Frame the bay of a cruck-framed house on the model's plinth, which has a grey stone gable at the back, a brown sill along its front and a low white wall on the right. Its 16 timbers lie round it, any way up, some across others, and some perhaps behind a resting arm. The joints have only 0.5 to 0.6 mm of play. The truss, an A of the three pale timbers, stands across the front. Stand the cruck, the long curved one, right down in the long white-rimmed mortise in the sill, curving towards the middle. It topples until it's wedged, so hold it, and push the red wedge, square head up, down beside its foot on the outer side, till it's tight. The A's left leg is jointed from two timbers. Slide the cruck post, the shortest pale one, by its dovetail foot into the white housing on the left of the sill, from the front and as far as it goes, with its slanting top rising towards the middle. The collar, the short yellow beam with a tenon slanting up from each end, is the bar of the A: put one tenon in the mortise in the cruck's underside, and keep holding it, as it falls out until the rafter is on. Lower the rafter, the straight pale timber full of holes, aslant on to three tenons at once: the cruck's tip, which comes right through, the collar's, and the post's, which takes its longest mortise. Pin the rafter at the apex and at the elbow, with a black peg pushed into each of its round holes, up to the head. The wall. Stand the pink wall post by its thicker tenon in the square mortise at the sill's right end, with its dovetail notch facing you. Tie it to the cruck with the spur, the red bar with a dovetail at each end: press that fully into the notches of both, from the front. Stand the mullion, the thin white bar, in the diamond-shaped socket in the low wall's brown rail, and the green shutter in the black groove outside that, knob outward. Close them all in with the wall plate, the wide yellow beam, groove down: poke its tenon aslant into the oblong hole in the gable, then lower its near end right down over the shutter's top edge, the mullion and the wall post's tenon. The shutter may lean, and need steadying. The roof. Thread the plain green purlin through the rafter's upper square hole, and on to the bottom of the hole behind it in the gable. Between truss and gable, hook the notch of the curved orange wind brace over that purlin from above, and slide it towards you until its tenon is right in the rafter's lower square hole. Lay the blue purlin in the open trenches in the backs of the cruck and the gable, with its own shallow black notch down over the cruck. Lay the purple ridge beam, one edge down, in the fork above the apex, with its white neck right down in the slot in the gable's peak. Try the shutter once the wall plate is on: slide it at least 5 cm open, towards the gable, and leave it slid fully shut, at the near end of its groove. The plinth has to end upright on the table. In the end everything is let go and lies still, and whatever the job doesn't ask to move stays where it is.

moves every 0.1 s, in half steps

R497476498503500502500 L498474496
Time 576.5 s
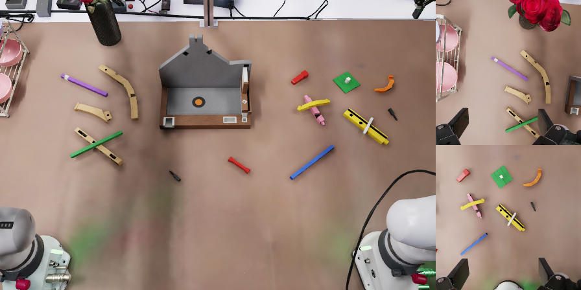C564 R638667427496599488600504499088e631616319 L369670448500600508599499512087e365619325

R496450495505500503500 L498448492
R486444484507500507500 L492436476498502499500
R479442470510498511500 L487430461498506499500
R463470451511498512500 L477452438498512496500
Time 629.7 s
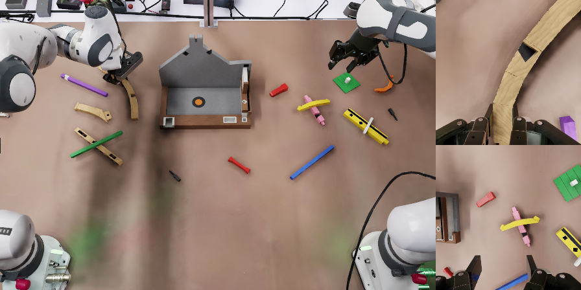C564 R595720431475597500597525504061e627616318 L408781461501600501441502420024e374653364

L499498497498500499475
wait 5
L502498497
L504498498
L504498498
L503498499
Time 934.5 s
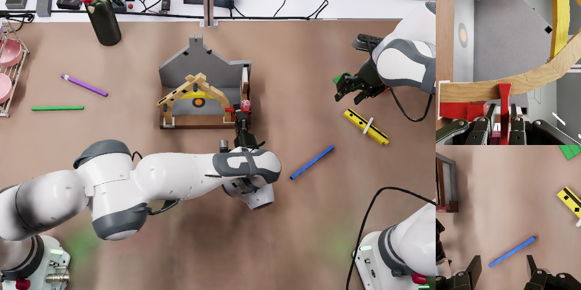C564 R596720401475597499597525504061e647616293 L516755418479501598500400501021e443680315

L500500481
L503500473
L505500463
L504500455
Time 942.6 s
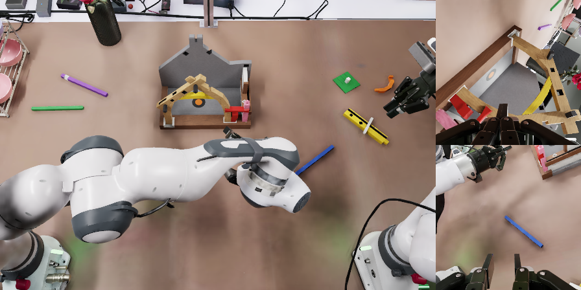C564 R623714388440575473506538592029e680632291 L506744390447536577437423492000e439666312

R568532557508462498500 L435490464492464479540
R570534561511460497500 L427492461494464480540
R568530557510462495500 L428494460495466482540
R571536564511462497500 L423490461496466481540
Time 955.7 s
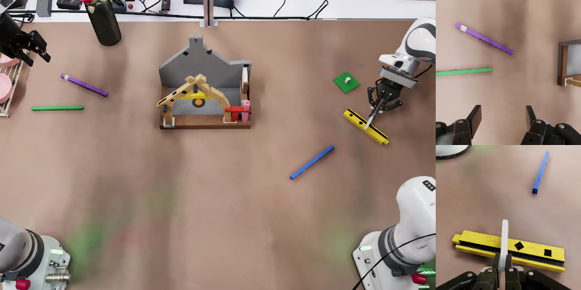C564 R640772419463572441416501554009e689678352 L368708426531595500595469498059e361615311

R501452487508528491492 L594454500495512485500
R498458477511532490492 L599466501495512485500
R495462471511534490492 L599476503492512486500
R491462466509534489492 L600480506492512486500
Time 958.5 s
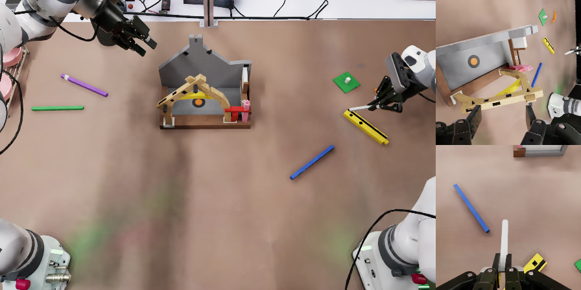C564 R622737407455589500499500600009e691642299 L451705433570568480565427480059e380625334

R434488444495540492492 L558528482492512483500
R427488443495542492492 L534516488495508490500
R431498447494538491492 L513500494496504495500
R429502451493538493492 L503488495495502497500
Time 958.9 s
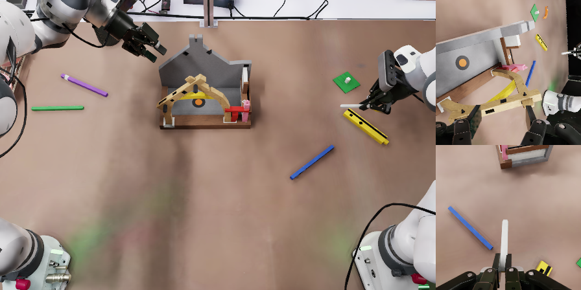C564 R611730402458590508518499598009e686637292 L457709432573564477561423479059e382627337

R424506455490540494492 L501486491
R426508460490538494492 L502488489496504500500
R422510465489538495492 L504492490
R420512469487538494492 L504496493
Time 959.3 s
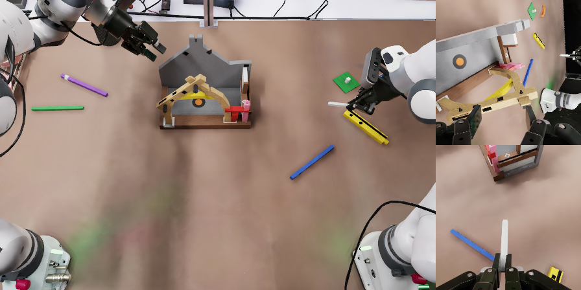C564 R599724399461591513536502593009e681632290 L457707431574563475559422478059e381628337

R422516474486538496492 L502500497
R420520481484538495492
R417522486482538496492 L498504499
R416526490482536496492 L497504501
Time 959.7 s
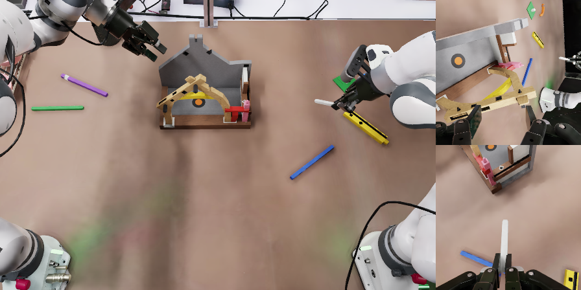C564 R586721397464592515552506585009e673627292 L457707431574563475559422479059e381628337

R413526500480536494492 L497504501
R410524507478538493492 L497504501
R418526514478536493492 L497504501
R416528521478536493492 L498504499
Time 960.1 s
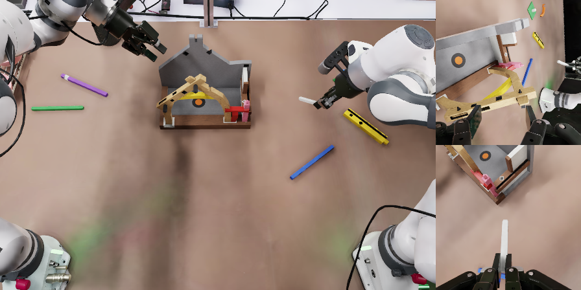C564 R573719397466593513566513574009e664622298 L457707431574563475559422480059e381628337

R417532526475538494492
R429536526478534493492
R430538532475536491492e365466557
R429540534472538492492e354472555
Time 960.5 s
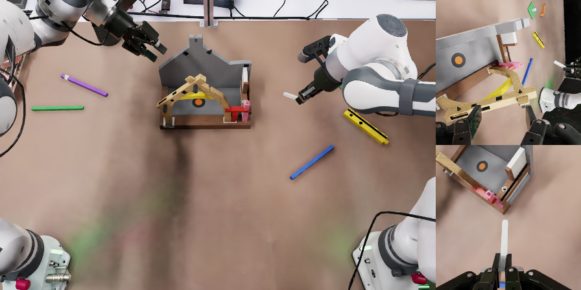C564 R560718400467594509577521560009e651617306 L457707431573563475560422480059e381628337

R446542530475532491492
R443546538471534489492
R438550542469538490492
R458546537475532491492
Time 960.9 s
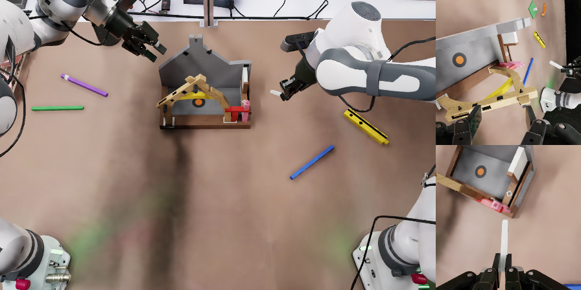C564 R548718403468595501585528544009e636615311 L457708431573563474560423479059e381628337

R459550547473534490492
R458552552470538491492
R456554555465542492492
R455558564463546491492
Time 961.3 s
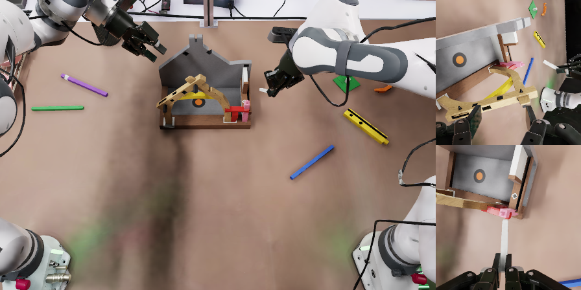C564 R539719406468594492591533525009e620616316 L457708431573564474560423479059e381628337

R459562569463546488492
R464568572463546488492
R474570576461546487492
R481570575460546489492
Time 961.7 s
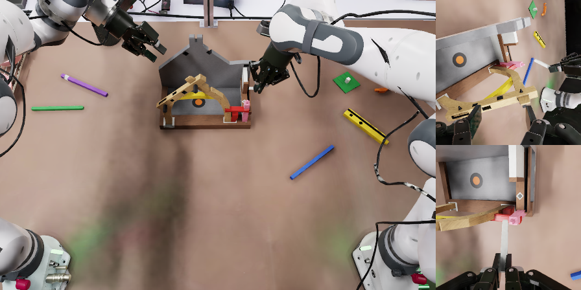C564 R529722412467592480594534499009e602622323 L457708431573564474560423479059e381628337

R488570572460546489492
R491572570460546492492
R495572565460546492492
R498572563460544492492
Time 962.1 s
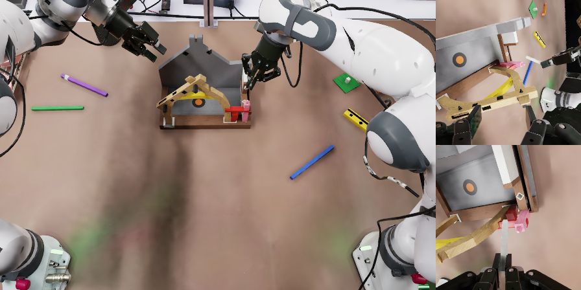C564 R524726417464588469592529474009e592631332 L457708431573564474560423479059e381628337

R503572559458544492492
R505574555458544492492
R510574551458544492492
R513574546459542493492
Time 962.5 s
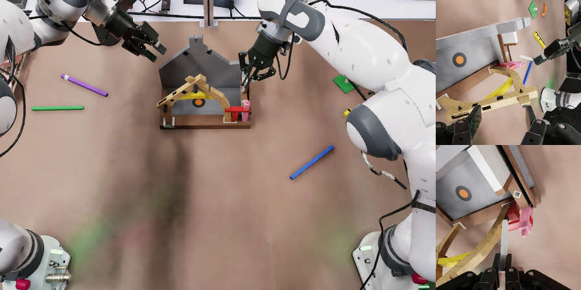C564 R521730421458581459586519452009e588639341 L457708431573564474560423479059e381628337

R517574541459540493492
R519572538461538494492
R521570534467534493492
R523568531473528495492
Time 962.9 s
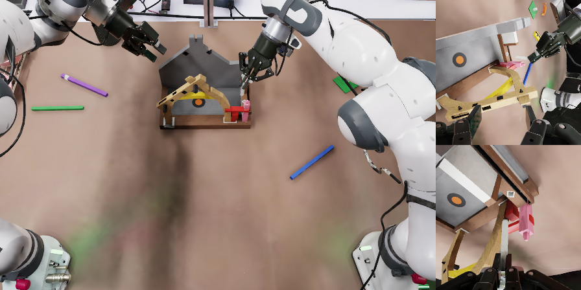C564 R520734423453574452578508438009e587646348 L457708431573564474560423479059e381628337

R523564527480522494492
R525562525486518496492
R525562525492514497492
R526562523494512499492
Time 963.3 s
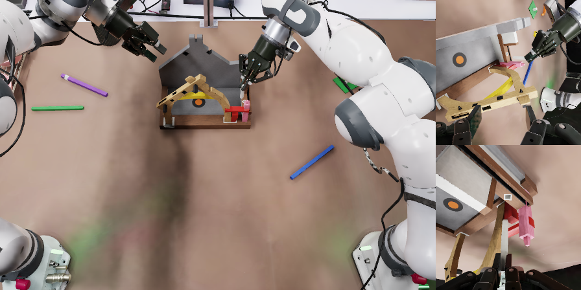C564 R520737423452572450575504434009e586648350 L457708431573564474560423479059e381628337

R526560523495510497492
R527556524495510497492
R528552527497510498492
R528550527497510498492
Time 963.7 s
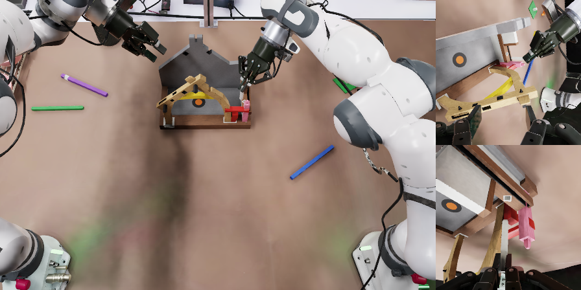C564 R520738423452572449575504434009e586649350 L457708431573564474560423479059e381628337

R528548527497512498492
R529548525497512498492
R527544524497510498492
R520534517498506499492
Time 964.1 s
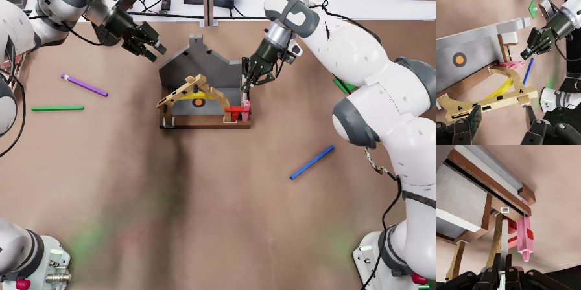C564 R523743425451571450573502431009e586651352 L457708431573564474560423479059e381628337

R508518510
R498502503
R493492500
R494492499
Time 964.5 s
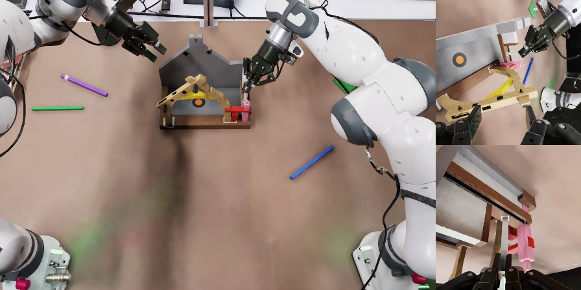C564 R523745427450571450572502431009e586652353 L457708431573564474560423479059e381628337

R498496496
R501498494
R503500495
R505500496
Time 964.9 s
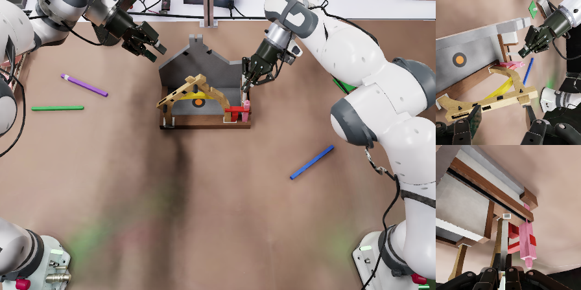C564 R523744426450571450572502431009e586652353 L457708431573564474560423479059e381628337

R507500497
R505500496
R505500496
R503502495
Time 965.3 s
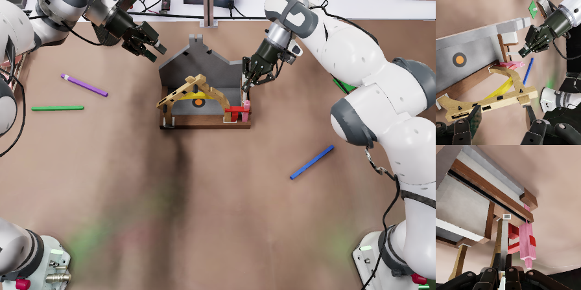C564 R523744427450571450572502431009e586652353 L457708431573564474560423479059e381628337

R503500495
R503500495
R502498497
R502498497
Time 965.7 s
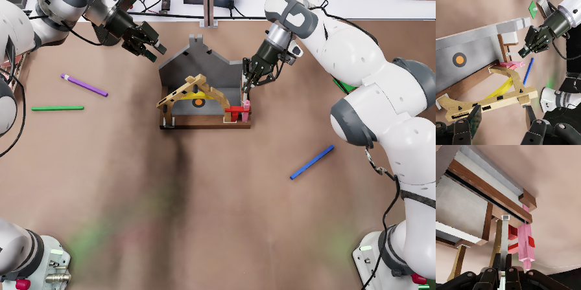C564 R523745426450571450573502431009e586652353 L457708431573564474560423479059e381628337

R501496498
R501496498
R501498498
R501502498
R501508498
R501510498
R501510498
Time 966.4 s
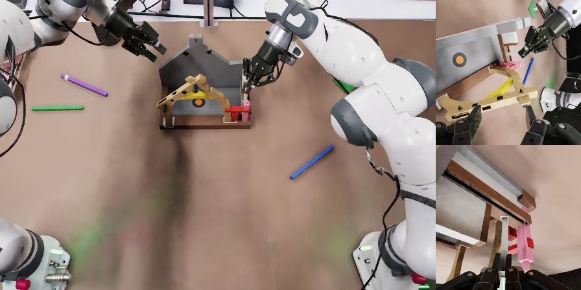C564 R524746426450571450572502431009e586652353 L457708431573564474560423479059e381628337

R500506500
R497504501
hold
hold
hold
R497502501499502502492
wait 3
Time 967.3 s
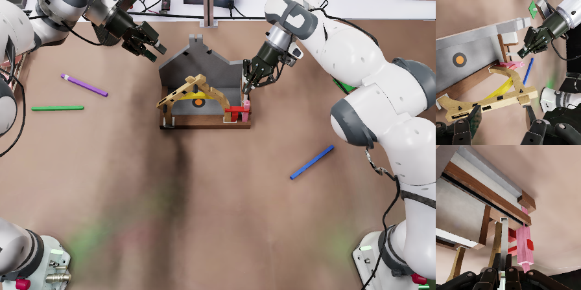C564 R524746426450571450572502431009e586652353 L457708431573564475560423479059e381628337

hold
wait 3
R498498503
hold
hold
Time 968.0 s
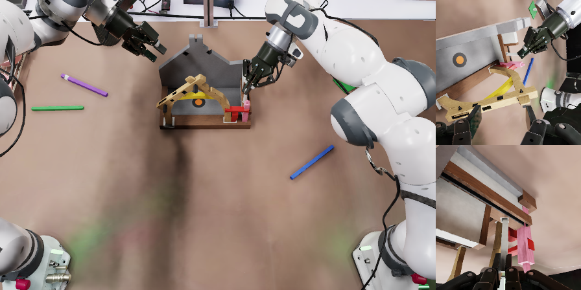C564 R523746426450571450572503430009e586652353 L457708431573564475560423479059e381628337

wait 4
R499500502
R499502502
R499504502
R499508502
R501512503
R501516503
R501522503
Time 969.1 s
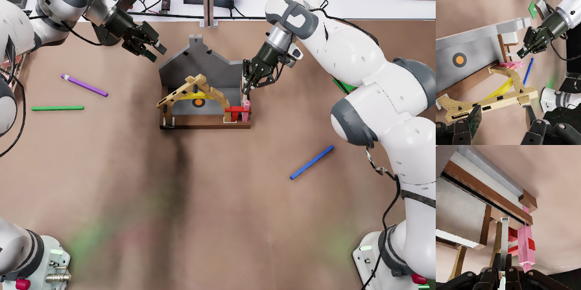C564 R523747426449570450572503430009e586652353 L457708431573564475560423479059e381628337

R501526503
R503524502
R503524502
R502522501
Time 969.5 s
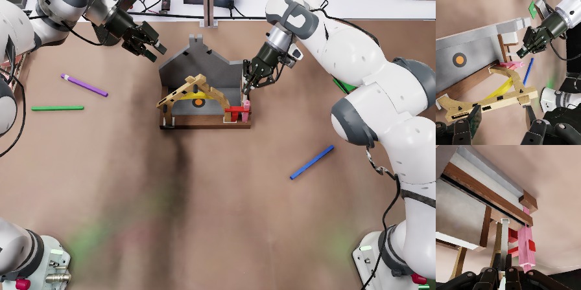C564 R523747426449570451571503430009e586652353 L457708431573564475560423479059e381628337

R502522501
R502520501
R502518501
R500516500
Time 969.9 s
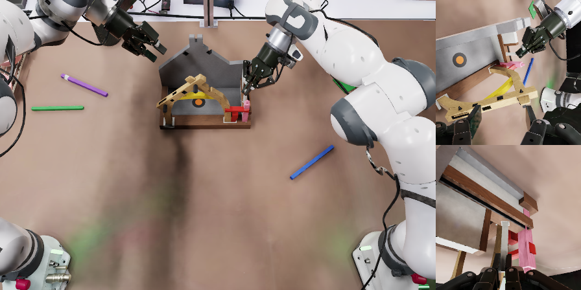C564 R523748426449570451571503430009e586653353 L457708431573564475560423479059e381628337

R500512500
R500508500
R500504500
R500504500
R500504500
R500504500
R500504500
R500504500
R500504500
R500504500
R500504500
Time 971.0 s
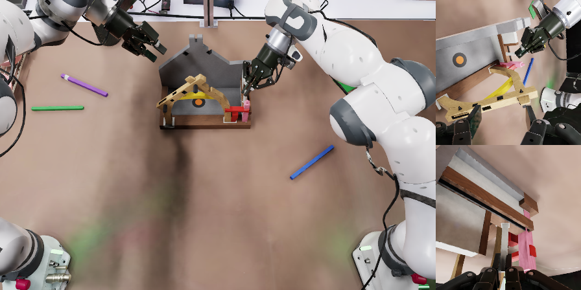C564 R523749426449570450572503430009e586653354 L457708431573564475560423479059e381628337

R500504500
R500504500
R502504501
R502504501
R502504501501500498514
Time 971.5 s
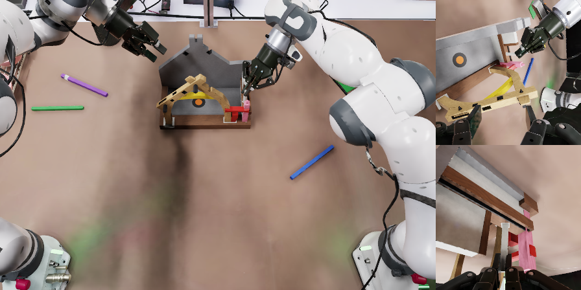C564 R523749426449570450572503430009e586654354 L457708431573564475560423479059e381628337

R502504501501500498512
R502504501501500498512
hold
R500490504
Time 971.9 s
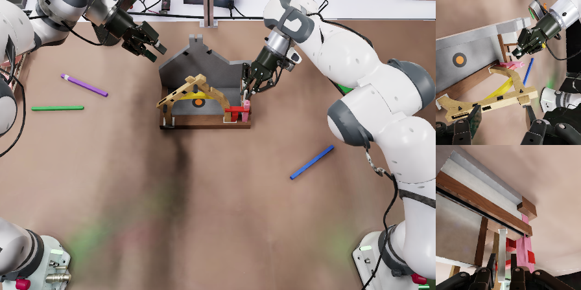C564 R524752425450570449572502431021e585655354 L457708431573564475560423479059e381628337

R499482506
R500482504
R502486501
R502488497
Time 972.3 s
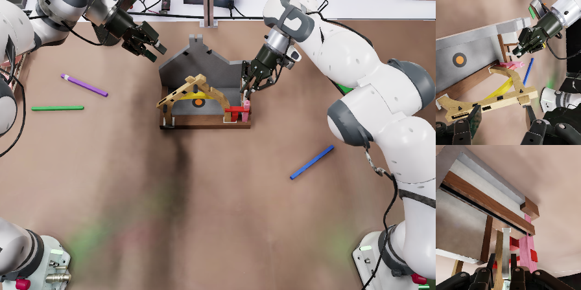C564 R523751427450571450572503431021e585655354 L457708431573564475560423479059e381628337

R501490494
R500492493
R507488497
R511484502
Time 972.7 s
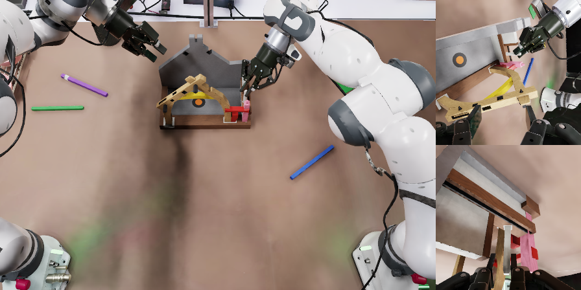C564 R523749427450571451572504431021e585654354 L457708431573564475560423479059e381628337

R521476508
R526470514
R533460519
R538454522
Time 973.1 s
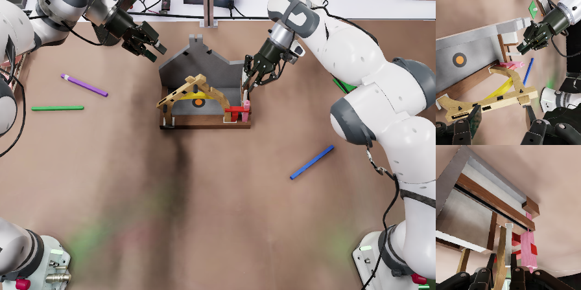C564 R525746430449572453571505430021e587653354 L457708431573564475560423479059e381628337

R532464517
R524478510
R515490502495498497500
R511498497496498495500
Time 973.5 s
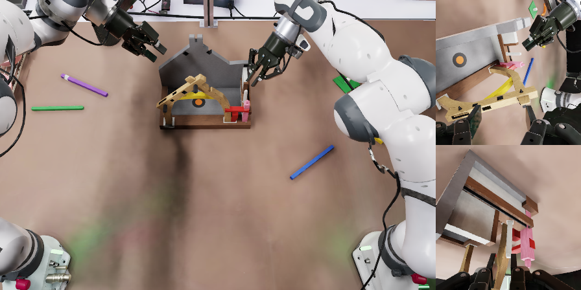C564 R528742432447571453571506430021e588652355 L457708431573564475560423479059e381628337

R508500495496498495500
R508500495494498494500
R508500495496498495500
R506500499
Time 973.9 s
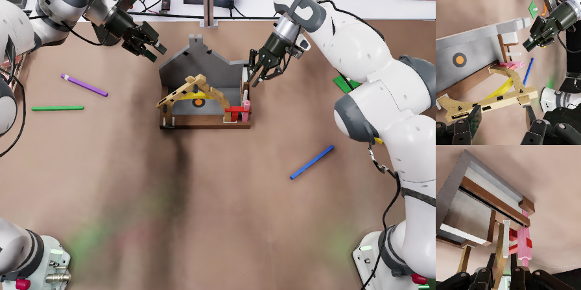C564 R529742431449571452571504430021e589652355 L457708431573564475560423479059e381628337

hold
hold
hold
hold
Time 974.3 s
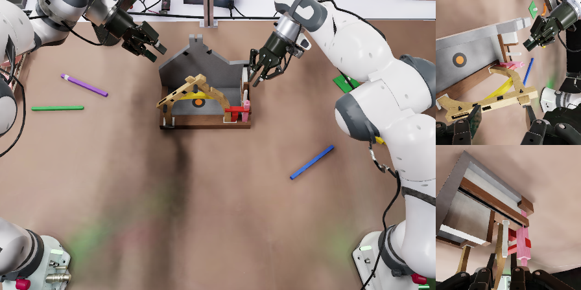C564 R529742431449571451571503430021e589653356 L457708431573564475560423479059e381628337

hold
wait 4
R515488510507490497500 L493474500
R533472519514482497500 L488448500
R559462518521472497500 L471436498500498500500
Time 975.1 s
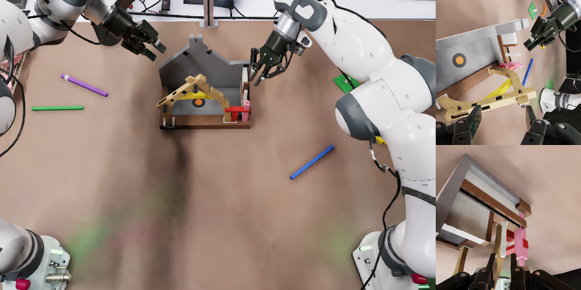C564 R531740432453574451574503433021e590652356 L457705431573564476560423480059e381627337

R579458517525466497500 L455430496501498503500
R576464507523468498500 L451442491
R580468501521470501512 L433460486499498509500
R586474495521470501512 L421474483499496513500
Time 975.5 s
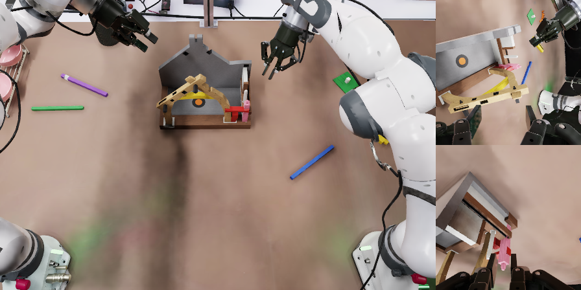C564 R543736436464581453584506446026e591650355 L450697432573565479562424480059e378624333

R594480490519468503511 L408482480498494518500
R573484485514474504500 L427486478498494515500
R574488483511476505500 L423488475498494515500
R579492483511474505500 L418494477499492516500
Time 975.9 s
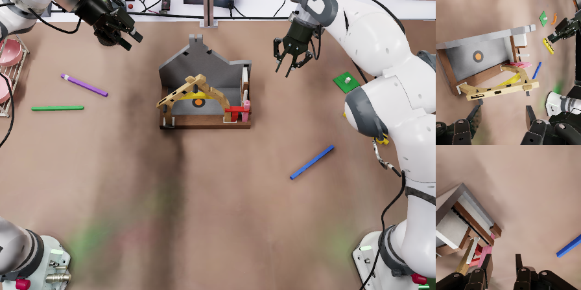C564 R555735437471585455590508457032e593647354 L439696431568571482569429484059e375622328

R591494486514472504500 L407498479500492519500
R575494486511478505500 L422498482502492515500
R576496491510478506500 L421500483502492515500
R579500498512476507500 L418502484503492518500
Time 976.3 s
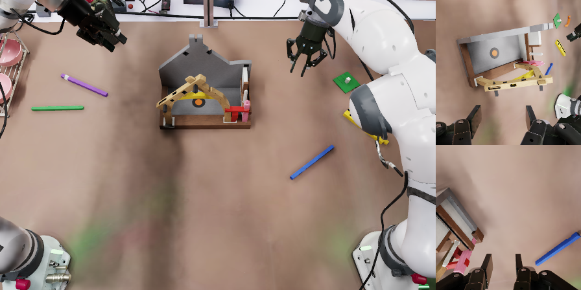C564 R567735438478587456594508468032e595645354 L428696430563576485575435487059e372619324

R588504503513474506500 L408506485503490521500
R572502503512480507500 L423502487504492517500
R572504505512478507500e527474491 L421502486504492517500
R575506509513476506500 L416506483504492517500
